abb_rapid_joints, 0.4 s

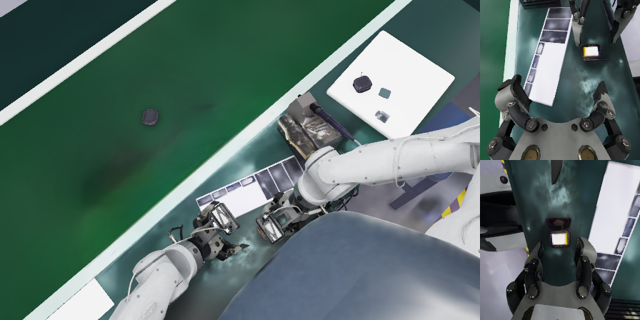R joints -52 -19 19 -117 -51 -27 33, 258 -174 33, 7 50 -86, 99 -14 0, 63. L joints 31 -63 4 -84 57 -21 -4, 335 -85 51, 4 -82 -58, -99 6 -15, 121. Camera 189 18 1017, 25 -23 -94, -68 -73 0
T_ROB_R: MoveAbsJ [-52.3,-18.6,18.8,-117.0,-50.8,-26.5,32.8], vmax, fine, tool0;
T_ROB_R: g_MoveTo 63.1;
T_ROB_L: MoveAbsJ [31.0,-62.8,3.8,-84.3,56.8,-20.8,-4.3], vmax, fine, tool0;
T_ROB_L: g_MoveTo 120.6;

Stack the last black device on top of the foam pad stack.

T_ROB_R: MoveAbsJ [-52.9,-20.5,18.1,-114.8,-52.4,-26.1,31.6], vmax, fine, tool0;
T_ROB_R: g_MoveTo 64.5;
T_ROB_L: MoveAbsJ [31.8,-66.3,4.1,-81.2,57.2,-20.1,-4.2], vmax, fine, tool0;
T_ROB_L: g_MoveTo 120.4;
